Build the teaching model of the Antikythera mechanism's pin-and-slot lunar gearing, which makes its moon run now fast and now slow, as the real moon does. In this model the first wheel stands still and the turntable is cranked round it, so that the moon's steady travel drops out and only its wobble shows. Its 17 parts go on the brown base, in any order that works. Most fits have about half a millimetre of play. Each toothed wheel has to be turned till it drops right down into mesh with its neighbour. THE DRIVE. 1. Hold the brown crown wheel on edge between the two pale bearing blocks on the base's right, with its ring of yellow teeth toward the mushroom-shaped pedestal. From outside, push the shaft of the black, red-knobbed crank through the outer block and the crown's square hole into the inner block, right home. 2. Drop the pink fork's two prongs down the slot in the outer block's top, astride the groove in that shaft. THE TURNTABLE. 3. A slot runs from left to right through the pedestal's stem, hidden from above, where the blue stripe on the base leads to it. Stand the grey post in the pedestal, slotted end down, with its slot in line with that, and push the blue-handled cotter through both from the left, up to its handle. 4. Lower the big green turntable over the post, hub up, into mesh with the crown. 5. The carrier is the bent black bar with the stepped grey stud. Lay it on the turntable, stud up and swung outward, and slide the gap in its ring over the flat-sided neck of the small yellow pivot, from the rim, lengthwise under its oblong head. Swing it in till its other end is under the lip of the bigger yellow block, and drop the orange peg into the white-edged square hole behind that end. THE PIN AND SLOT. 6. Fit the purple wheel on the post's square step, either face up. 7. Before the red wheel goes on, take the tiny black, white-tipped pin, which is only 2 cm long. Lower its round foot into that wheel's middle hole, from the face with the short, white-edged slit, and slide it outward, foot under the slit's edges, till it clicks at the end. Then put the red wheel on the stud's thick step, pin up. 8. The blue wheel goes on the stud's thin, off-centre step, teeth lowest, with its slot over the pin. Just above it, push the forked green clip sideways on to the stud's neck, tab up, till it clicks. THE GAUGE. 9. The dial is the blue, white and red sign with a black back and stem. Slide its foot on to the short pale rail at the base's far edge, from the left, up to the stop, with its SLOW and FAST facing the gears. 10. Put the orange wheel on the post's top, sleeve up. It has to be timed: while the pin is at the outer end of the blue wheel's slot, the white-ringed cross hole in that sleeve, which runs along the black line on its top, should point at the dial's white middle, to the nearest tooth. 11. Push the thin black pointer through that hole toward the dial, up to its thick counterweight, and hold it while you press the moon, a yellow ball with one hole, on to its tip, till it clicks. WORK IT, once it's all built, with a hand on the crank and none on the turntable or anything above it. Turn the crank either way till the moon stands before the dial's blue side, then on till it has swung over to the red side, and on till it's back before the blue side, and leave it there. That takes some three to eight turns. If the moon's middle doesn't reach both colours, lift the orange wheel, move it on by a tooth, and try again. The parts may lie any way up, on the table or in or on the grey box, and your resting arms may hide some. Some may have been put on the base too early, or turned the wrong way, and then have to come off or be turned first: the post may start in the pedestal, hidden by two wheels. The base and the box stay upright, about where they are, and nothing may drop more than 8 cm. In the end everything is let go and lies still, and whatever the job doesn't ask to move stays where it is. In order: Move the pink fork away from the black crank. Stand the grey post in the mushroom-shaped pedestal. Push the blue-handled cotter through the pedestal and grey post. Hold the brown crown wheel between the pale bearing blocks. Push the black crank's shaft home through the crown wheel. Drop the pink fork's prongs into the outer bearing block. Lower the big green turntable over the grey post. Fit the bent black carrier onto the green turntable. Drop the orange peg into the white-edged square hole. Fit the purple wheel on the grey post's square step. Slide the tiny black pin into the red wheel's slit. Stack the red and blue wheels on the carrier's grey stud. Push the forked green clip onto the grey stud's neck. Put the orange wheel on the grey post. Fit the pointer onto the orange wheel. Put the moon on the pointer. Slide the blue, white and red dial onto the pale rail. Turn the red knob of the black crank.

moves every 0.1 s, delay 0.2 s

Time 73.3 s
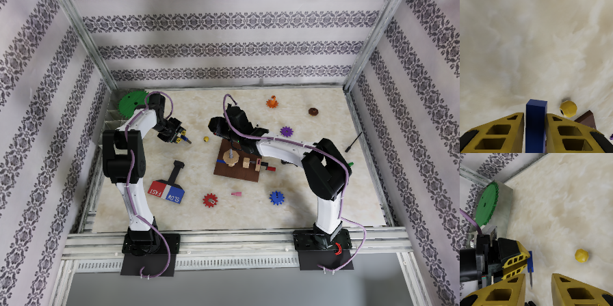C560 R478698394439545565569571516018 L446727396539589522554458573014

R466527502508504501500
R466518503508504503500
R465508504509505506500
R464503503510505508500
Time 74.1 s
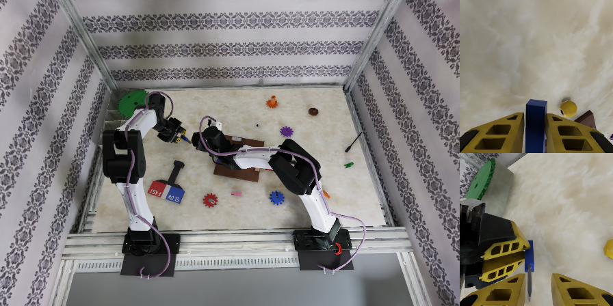C560 R461718390440544567572567521018 L446727396539589522554458573014

R480500502506505506500
R482499501505504506500
R485497501505504506500
R486496502506504506500
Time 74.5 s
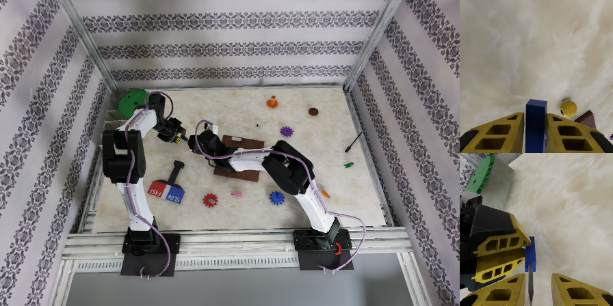C560 R457721389440544567572567521018 L446727396539589522554458573014

R487497502506504506500
R486499501505504506500
R486499501505503506500
R487497501505503506500
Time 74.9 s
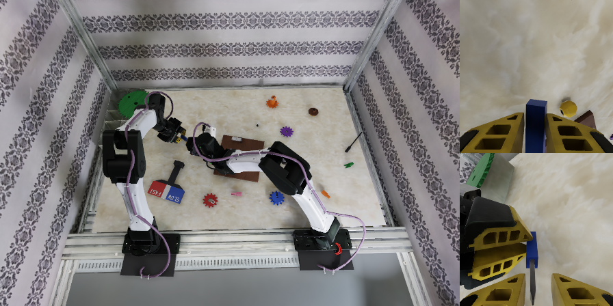C560 R456723388440543567571567521018 L446727396539589522554458573014

R489494502505504506500
R490492503505504506500
R491491504505504506500
R491492504505504505500
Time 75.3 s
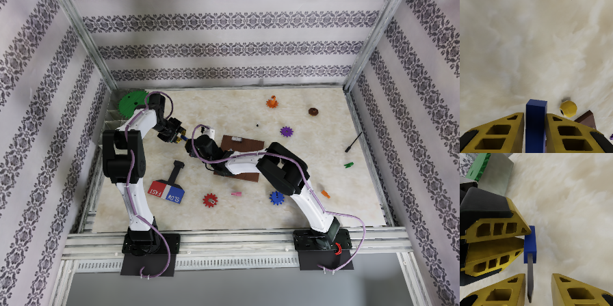C560 R455724388440543567571567521018 L446727396539589522554458573014

R492493503505504505500
R493493502504503505500
R496494502503502504500
R498494503502501503500
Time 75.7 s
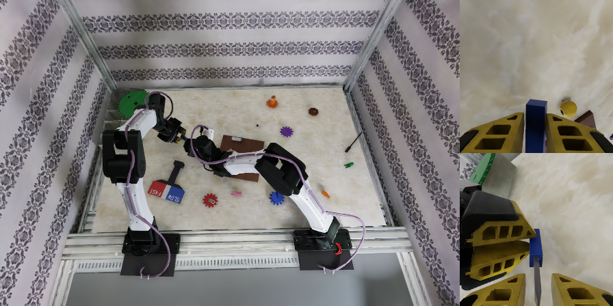C560 R453724388440540569570568521018 L446727396539589522554458573014

R499496503
R500498502
hold
hold
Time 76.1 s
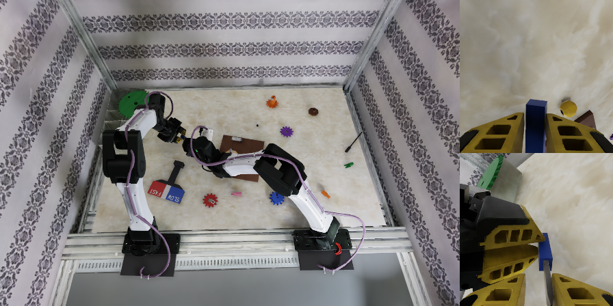C560 R453722388440537571568570522018 L446727396539589522554458573014

R502504504499500501500
R503507508498499502500
R502507506
R501505504
R498504506
R495504507
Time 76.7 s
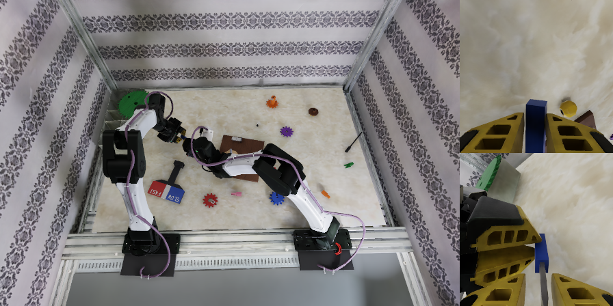C560 R453724389440537571568570521018 L446727396539589522554458573014

R496505506
R497507506498498499500
R497507506498498499500
R496507507498497499500
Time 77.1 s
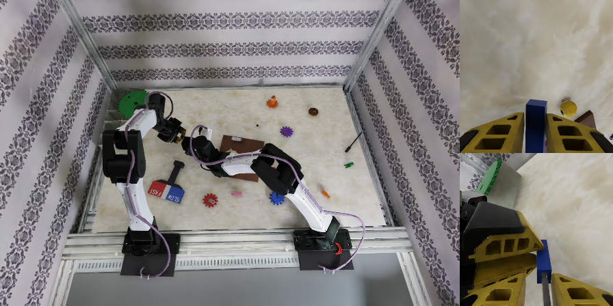C560 R451724391440536572567571521018 L446727396539589522554458573014

R497508506498497499500
R498508507498498498500 L503499498
R499508506497498498500 L505499497
R501508505497498498500 L506499496498501498490
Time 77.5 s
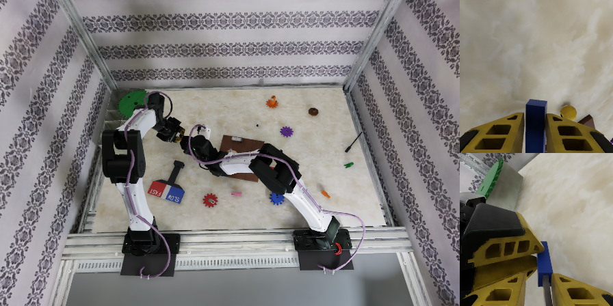C560 R449724392440535572566571522018 L444727397536590524554458573014

R502507503497498498491 L507499495498502497490
R503507503498498498491 L507499495498502497490
R501506502498497499500 L507500495497502497490
R500505501498497499500 L507500494497502497490
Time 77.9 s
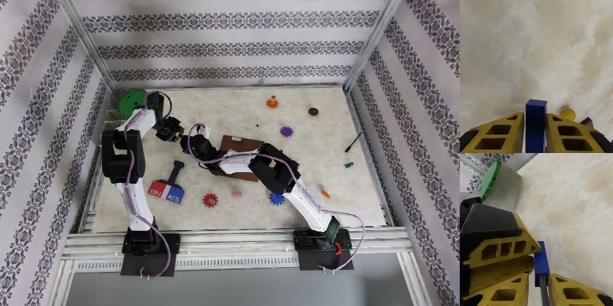C560 R449724393440536572567571521009 L444727398536590525554458573014

R500505501498497499500 L507500494497502498490
R500505500498497499500 L506500494498502498490
R500505500 L506500493497501498490
R500505499 L506500493497501498490
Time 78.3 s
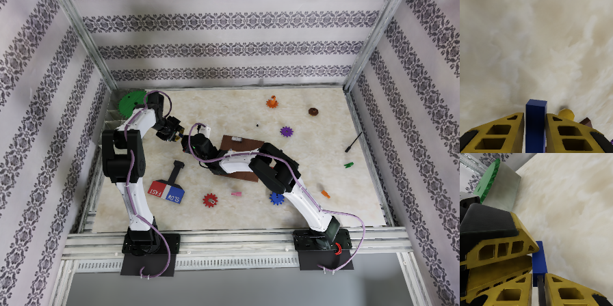C560 R450724394439536571567571521008 L444727398536590525554458573014

R500505500499498499492 L506500493497502498490
R500505499499498499492 L506500493497502498490
R500505499499499499495 L507500493497502498490
R500504499 L507500492497502498490
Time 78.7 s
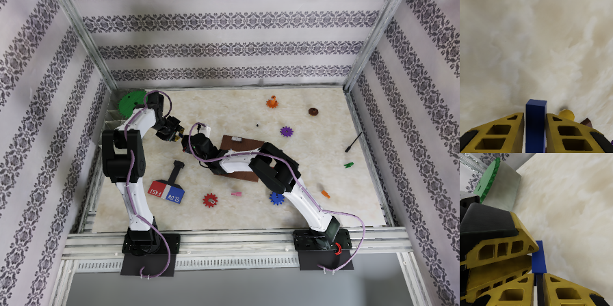C560 R450725394439536571567571521004 L444727398536590525554458573014

R500504499 L507500493498501498490
R500504499 L507500493498502498490
R500504499 L507500492497501498490
R500504499 L507500493497501498490
R500504499 L507500493498502498490
R500504499 L507500493498502498490
R500504499 L507500493497501498490
R500504499 L507500493497501498490
R500504499 L507500493498501498490
R500504499 L507500493498502498490
R500504499 L507500493497502498490
R500504499 L507500492497501498490
R500504499 L507500493498501498490
R500504499 L507500493498501498490
R500504499 L507500493497501498490
R500504499499499499518 L507500492497502498490
R500504499499499499518 L507500493498501498490
R499504499499499499513 L507500493498501498490
R498501499 L507500492497502498490
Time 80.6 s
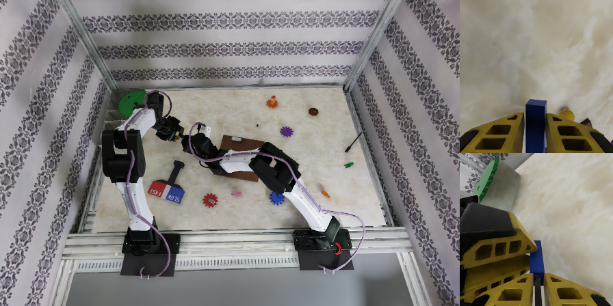C560 R450726394440537570568571520019 L444727398536590525554458573014

R500502499 L497501500
L495501501
R501495493 L495501502
R503492488501499501500 L495500502
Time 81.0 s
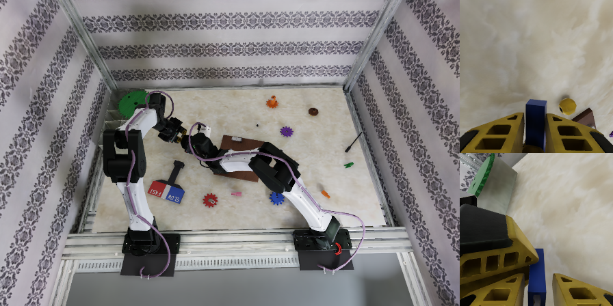C560 R450726394439538570568571520020 L447727396540589521554458573014

R504491485 L495501502
R506488485 L495500504502499502490
R508486486 L494500505503499502490
R508486484 L493500506503498502490
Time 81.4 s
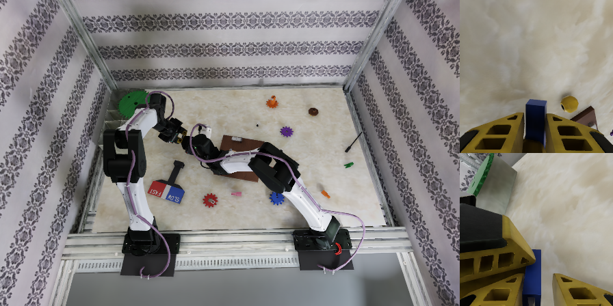C560 R451727393438537570567572521020 L448727395541589519555459573014

R509485484 L492500507504498502490
R510484485 L493500506503499503490
R509484487 L494500506503499503490
R508484490 L494499507503499503490
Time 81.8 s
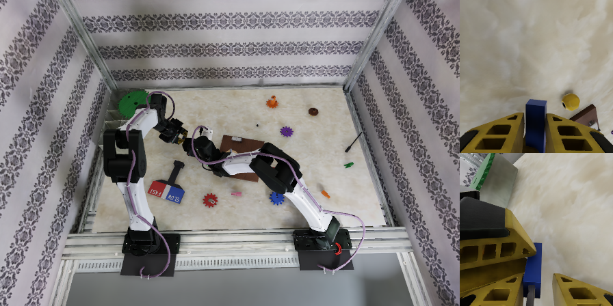C560 R452727391438537569567571522020 L448728394541589518555460573014

R507484492 L494499507503499502490
R506485493 L495498506503499502490
R506485493 L496498505
R506485493 L497498503
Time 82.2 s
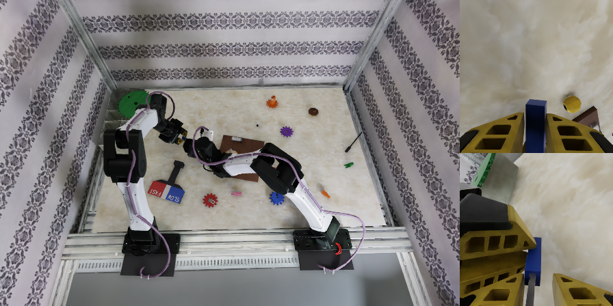C560 R452727390437537568566571522020 L447728395539590520555460573014

R506485493 L498498502
R504485495
R502486497 L501498499
R501491499 L502498499
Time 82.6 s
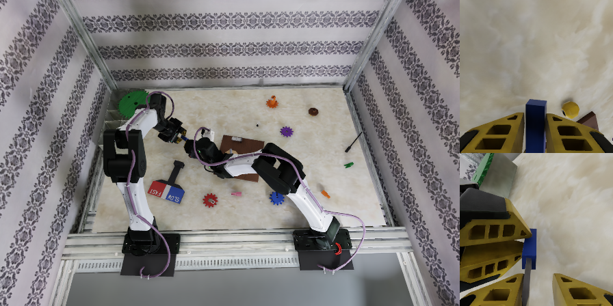C560 R453724388437537568566571522020 L446728396538590521555460573014

R502499500 L502498499
R503505501 L502498499
R502505500 L502499499
R501504500 L502498499
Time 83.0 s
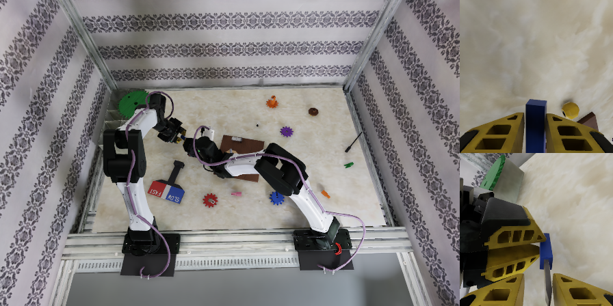C560 R454722388438536570566571522020 L446728396538590521555460573014

R500502500 L502499499
L502499499
L502499499
R500504503498500500500 L502499499
R500507506496500500500 L502499499
R498507508496500500500 L502499499
R495504509497500501500 L502499499
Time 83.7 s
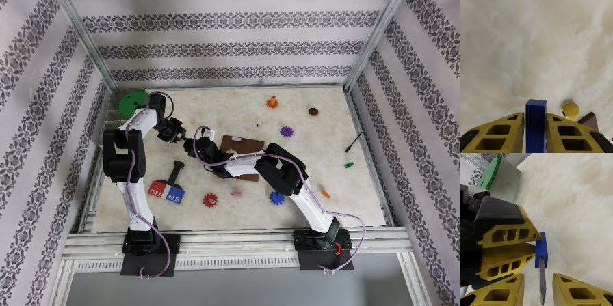C560 R454723388439538569567571520020 L446728396538590521555460573014

R493501508 L502499499
R494502507 L502499499
R494508509
R492510511
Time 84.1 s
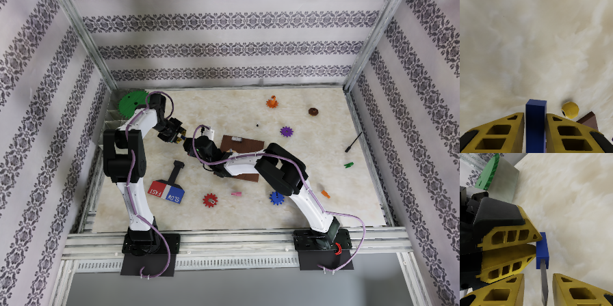C560 R454722388439539569567572519020 L446728396538590521555459573014

R492510511
R492514512
R491515512
R491515512
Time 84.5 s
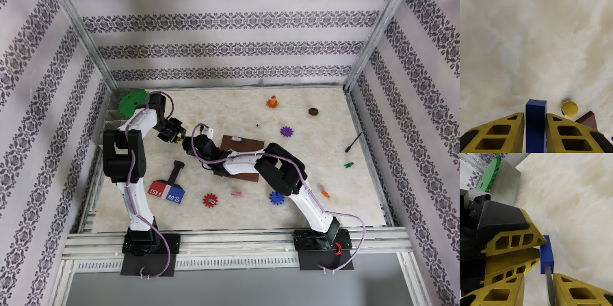C560 R452722389439539569567572519020 L446727396538590522555459573014

R491515513
R491515513
R492514512
R494513509
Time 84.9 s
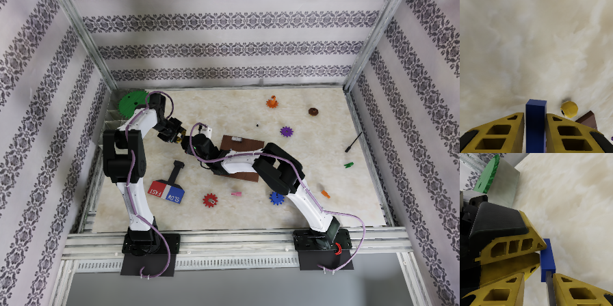C560 R451723391440539570567572518020 L446727396538590522555459573014

R495512508
R495512508499498501489
R496513508499498501489
R494511507500498501495
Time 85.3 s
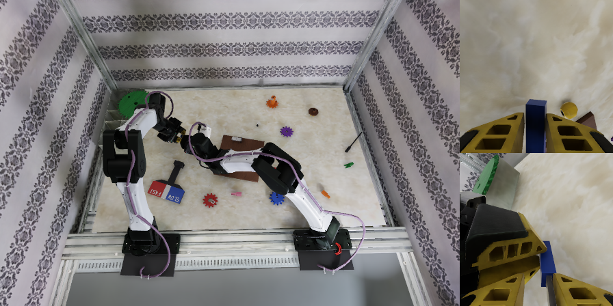C560 R451724392440540570568571518015 L446727396538590522555459573014

R495508505 L502500498
R496507503 L504500496
R499506502 L506500495498501497490
R500506501 L508499495498502496490
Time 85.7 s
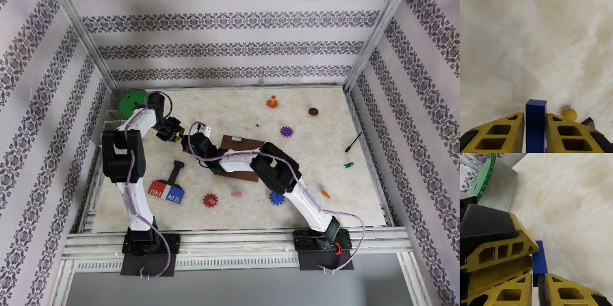C560 R449725393439538570567572518008 L444728398535590524555459573014

R501506501 L508499494498502496490
R501506500499499499492 L508500494497502496490
R501506500499499499492 L508500494497502496490
R501506500499500498494 L509500493497502496490
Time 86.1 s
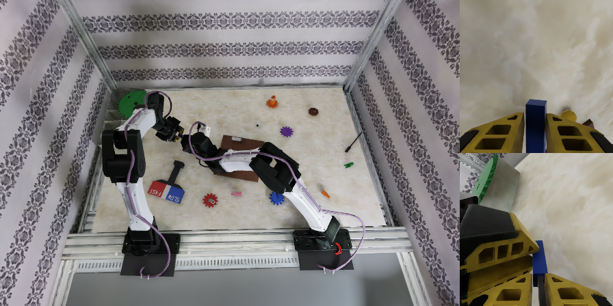C560 R449725394438538569566573519007 L443728398535590525555459573014

R501505500 L510500493497502496490
R501505500 L510500493497502496490
R501505500 L510500493497502496490
R501505499 L510500493497502496490
R502505499 L510500493497502496490
R502505500 L510500493497502496490
R502505500 L510500493497502496490
R502505499 L510500493497502496490
R502505499 L510500493497502496490
R502505499 L510500493497502496490
R502505499 L510500493497502496490
R502505499 L510500493497502496490
R502505499 L510500493497502496490
R502505499 L510500493497502496490
R502505499 L510500493497502496490
R502505499 L510500493497502496490
R502505499499500498518 L510500493497502496490
R502505499499500498518 L510500493497502496490
R501505499499500498513 L510500493497502497490
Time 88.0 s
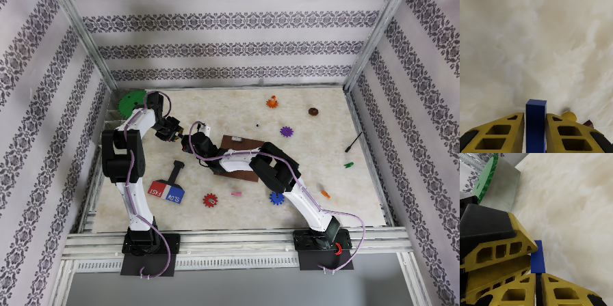C560 R449725394438538569566573519007 L443728398535590525554459573014

R500501498 L510500492497502497490
R499501498 L510500492497502497490
R500501498 L510500492497502497490
R502498493 L510500492497502497490
R504496489500500500500 L510500492497502497490
R506495486 L510500492497502497490
R507494484 L510500492497502497490
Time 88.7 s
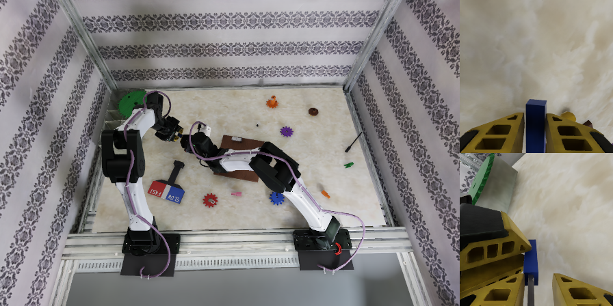C560 R450726394438538569566573519020 L443727398535590525554458573014

R508493483 L509500493497502497490
R509492483 L507500494498501498490
R510491483 L505500496
R510491483 L503500497
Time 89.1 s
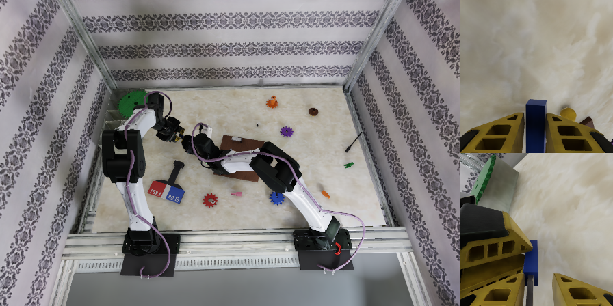C560 R452726393438537569565573519020 L445728397538590523554458573014

R508490483
R505490485 L497499501
R503490486 L496499502
R503490487 L495499503
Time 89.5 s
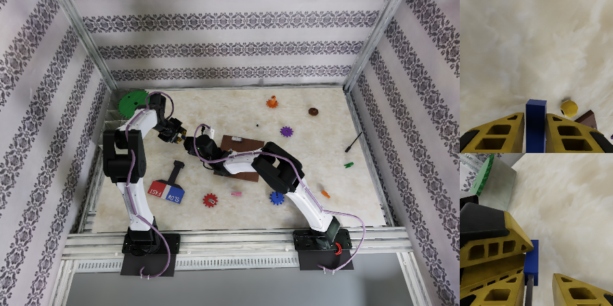C560 R453726391438538569566573519020 L447728396539589521555459573014

R503490487 L495499503
R503490487 L495499503
R502490490 L494499505
R501490495 L493500507502499503490
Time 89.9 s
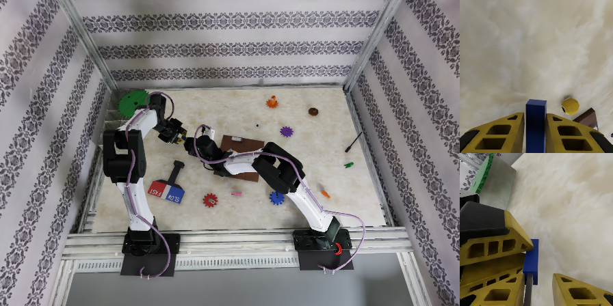C560 R454726390438539568566573519020 L448727395541589520554459573014

R502491499 L491503508502498504490
R503493502 L490504509502498504490
R503494502 L490504509503498504490
R502496502 L490504509503498504490
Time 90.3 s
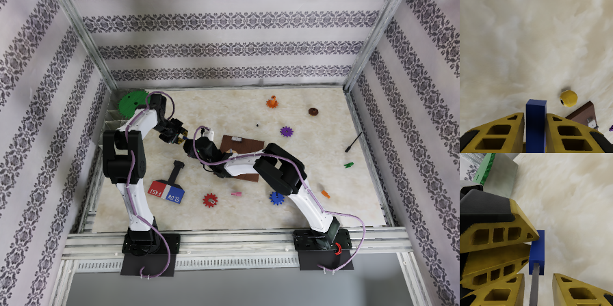C560 R453724388438540567566572519020 L449726394542589519554458573014

R501498502 L491504508502499504490
L493503507502499503490
L495502507
L497502506
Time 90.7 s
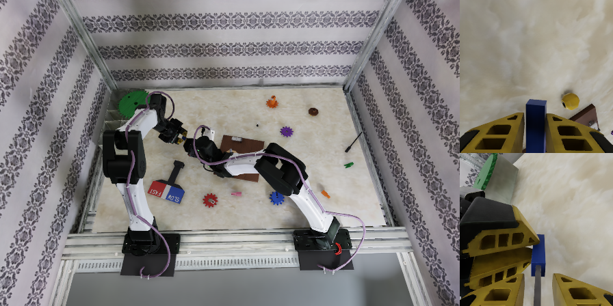C560 R454724388439539569567572518020 L447727394539590520555460573014

L498501506
L498501505
L499501504
L499502503
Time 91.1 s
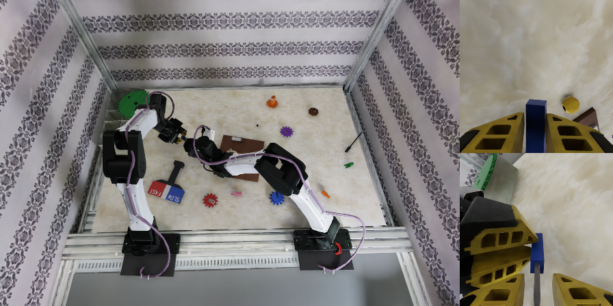C560 R454724388439539569567572518020 L447727395538590521555459573014

L499502502
L499503501
L500503499
L500502499
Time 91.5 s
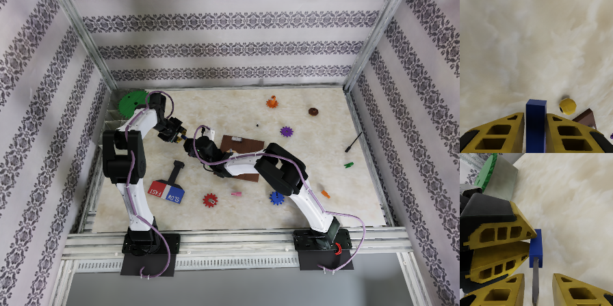C560 R454724388439539569567572518020 L447727396538590522555459573014

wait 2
R499500505499500500500
R499500509498501500500
R497501511
R494502510
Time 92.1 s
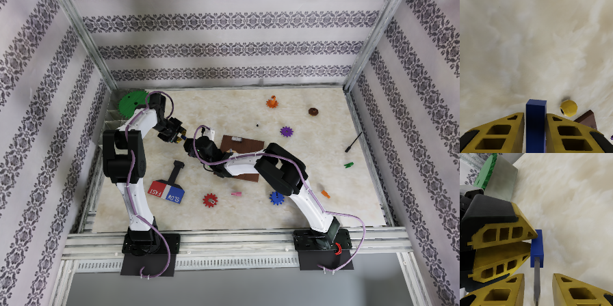C560 R454724388439540568567572518020 L446727396538590522555459573014

R494508510
R495513510
R493514512 L501501499
R493515513 L503501498
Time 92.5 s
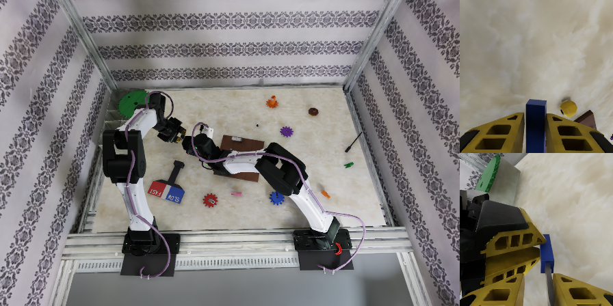C560 R452721389439540568567572517020 L446727396538590522554459573014

R493516513 L503501498
R493516512 L503501498
R494515510 L503501498
R495515508 L502501498
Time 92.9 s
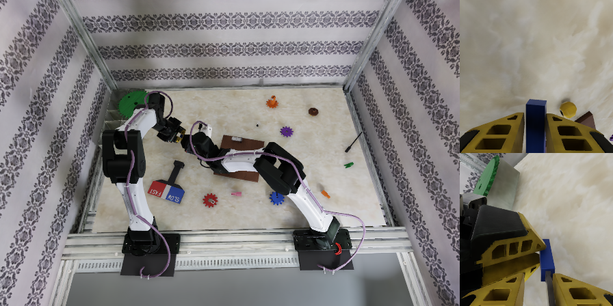C560 R451722391440540569567573517020 L446727396538590523554459573014

R496514507500498500489 L502501498
R496514506500498500489 L502501498
R495513506500498500494 L502501498
R493510504 L502501498
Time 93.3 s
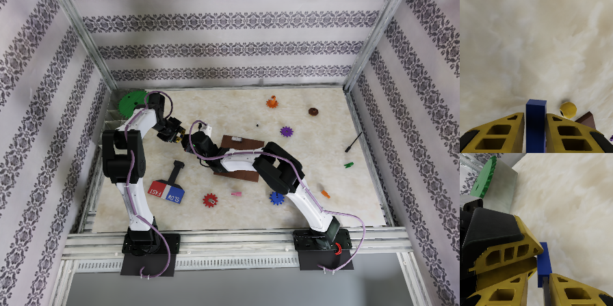C560 R451723393441541569568572516008 L445727396538590523554459573014

R494509504 L502501498
R496507502 L504499497
R498505500 L505498496
R499505499 L506498495498501497490
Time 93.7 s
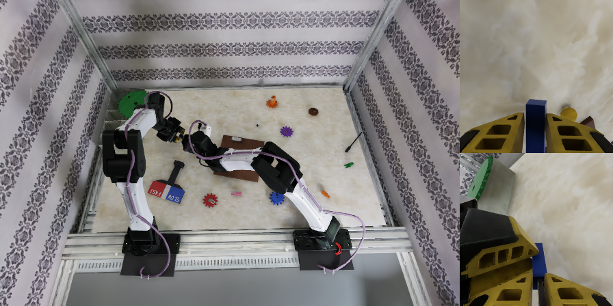C560 R450724394440540569567572516008 L444728398536590524555459573014

R499505499500498500493 L506498495498501497490
R499505499499499500493 L506498494498501497490
R500504499 L507498494498501497490
R500503498 L508498494498502497490
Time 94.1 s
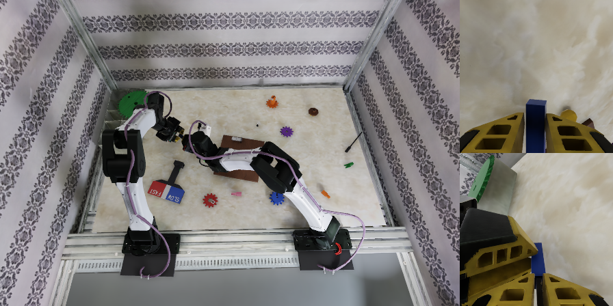C560 R450725394439539569567573517003 L444728398536590525554459573014

R500504498 L508498494498502497490
R500504498 L508498494498502497490
R500504498 L508498494498502497490
R500504498 L507498494498502497490
R500504498 L507498494498502497490
R500503498 L507498494498502497490
R500503498 L508498494498502497490
R500504498 L507498494498502497490
R500504498 L508498494498502497490
R500504498 L508498494498502497490
R500504498 L507498494498501497490
R500504498 L507498494498501497490
R500503498 L507498494498502497490
R500504498 L507498494498502497490
R500504498 L507498494498502497490
R500504498499500499518 L507498494498502497490
R500504498499500499518 L508498494498502497490
R500503498499500499513 L508498494498502497490
R502501499
